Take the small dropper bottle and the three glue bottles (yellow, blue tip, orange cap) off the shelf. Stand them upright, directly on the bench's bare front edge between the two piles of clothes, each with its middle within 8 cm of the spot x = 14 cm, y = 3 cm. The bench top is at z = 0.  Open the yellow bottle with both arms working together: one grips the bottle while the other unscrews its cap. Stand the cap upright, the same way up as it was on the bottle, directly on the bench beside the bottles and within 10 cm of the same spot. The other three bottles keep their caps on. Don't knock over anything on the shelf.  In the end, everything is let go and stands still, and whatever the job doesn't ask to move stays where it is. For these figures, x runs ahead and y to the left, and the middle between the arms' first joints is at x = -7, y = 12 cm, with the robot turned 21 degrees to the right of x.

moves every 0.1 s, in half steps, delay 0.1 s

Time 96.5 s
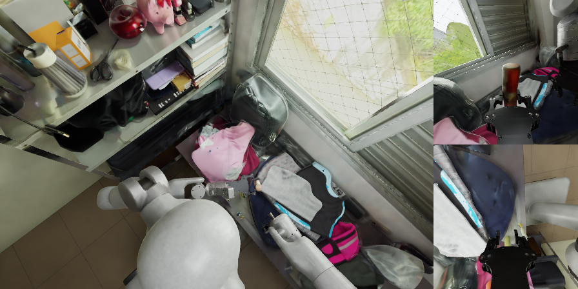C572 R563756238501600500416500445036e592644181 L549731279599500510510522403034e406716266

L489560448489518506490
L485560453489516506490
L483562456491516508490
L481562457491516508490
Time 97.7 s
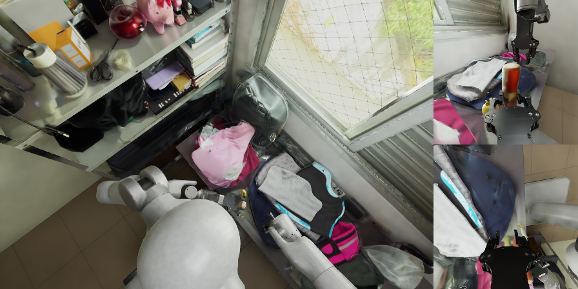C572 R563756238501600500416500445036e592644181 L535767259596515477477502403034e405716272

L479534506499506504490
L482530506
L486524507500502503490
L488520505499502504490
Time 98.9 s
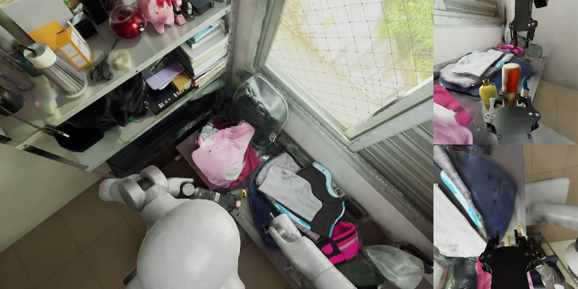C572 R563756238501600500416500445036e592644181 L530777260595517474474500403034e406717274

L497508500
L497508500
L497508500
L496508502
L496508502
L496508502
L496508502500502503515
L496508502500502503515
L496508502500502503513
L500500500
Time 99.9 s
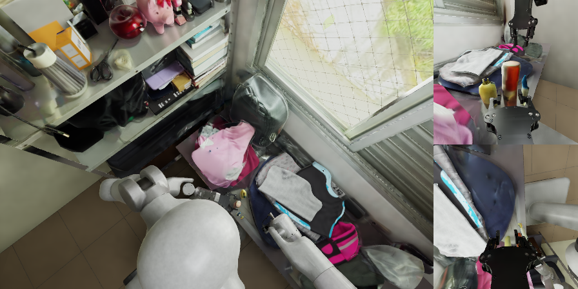C572 R563756238501600500416500445036e592644181 L530778260595518473473500404047e406717274

hold
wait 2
L487492502
L476484506
L467470508
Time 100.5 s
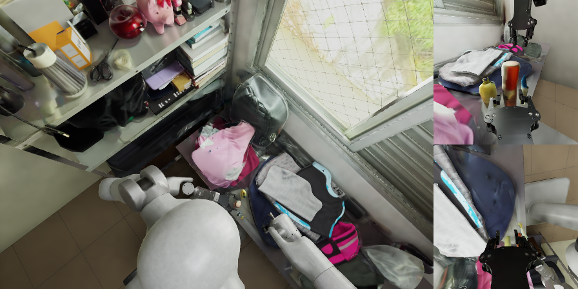C572 R563756238501600500416500445036e592644181 L529777260595518473473500404047e405715275

L464456511
L467442511
L472430508
L483430504
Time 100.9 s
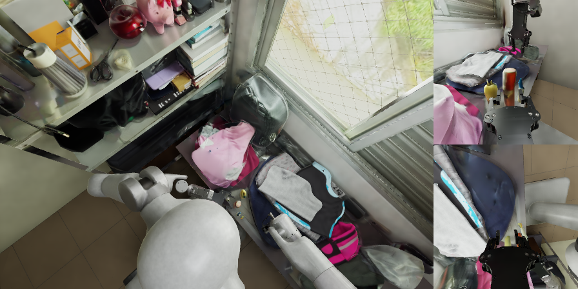C572 R563756238501600500416500445036e592644181 L522768262595518473472500404047e398708278

L490436502
L496462502
L499486502e494494492
Le499500489
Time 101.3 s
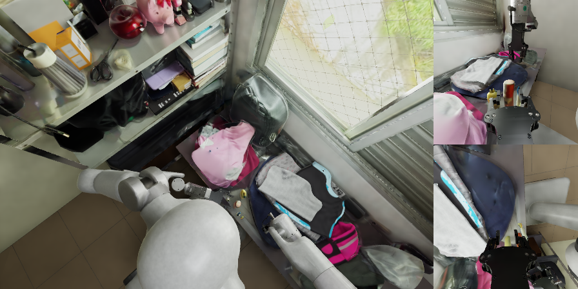C572 R563756238501600500416500445036e592644181 L520758262594518473472500404047e393702280

hold
hold
hold
hold
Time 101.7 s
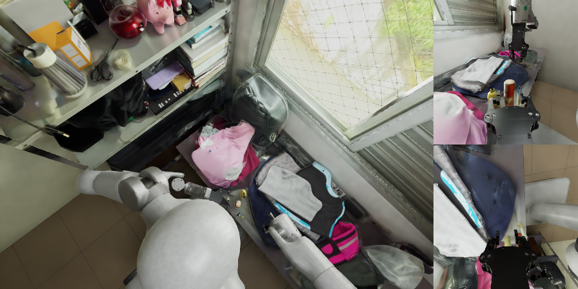C572 R563756238501600500416500445036e592644181 L520758263595518473472500404047e392702279

hold
hold
hold
hold
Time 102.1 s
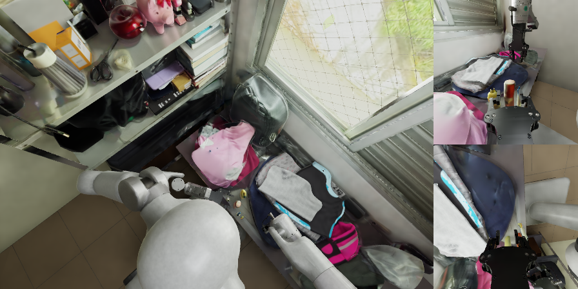C572 R563756238501600500416500445036e592644181 L520758263595518473473500404047e392702279

hold
hold
hold
hold
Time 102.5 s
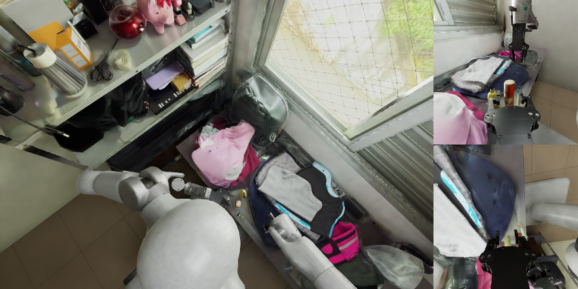C572 R563756238501600500416500445036e592644181 L520758263595518473473500404047e392702279

hold
hold
hold
hold
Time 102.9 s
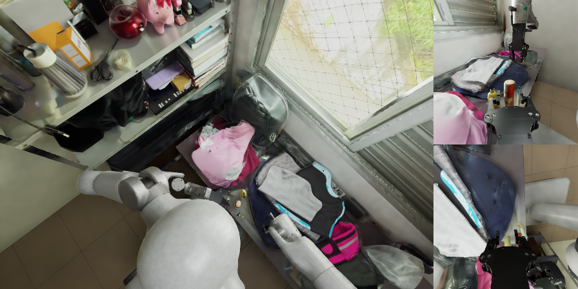C572 R563756238501600500416500445036e592644181 L520758263595518473473500404047e392702279

done
